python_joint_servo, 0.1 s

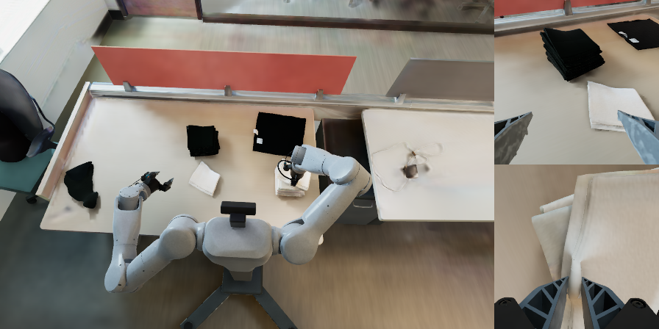R joints 34 -52 -70 -99 69 32 33, 389 -256 150, -1 -1 -100, 95 -30 -1, 9. L joints 139 -44 -134 -111 -38 27 -38, 351 405 203, 76 -30 -58, -37 -93 0, 83. Camera -196 -40 1414, 47 3 -88, 6 -100 0
right.servo_j([0.597, -0.912, -1.215, -1.732, 1.202, 0.565, 0.574])
right.gripper.move(0.009)
left.servo_j([2.417, -0.774, -2.340, -1.945, -0.671, 0.480, -0.670])
left.gripper.move(0.083)

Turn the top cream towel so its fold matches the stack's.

right.servo_j([0.603, -0.913, -1.212, -1.733, 1.202, 0.564, 0.572])
right.gripper.move(0.000)
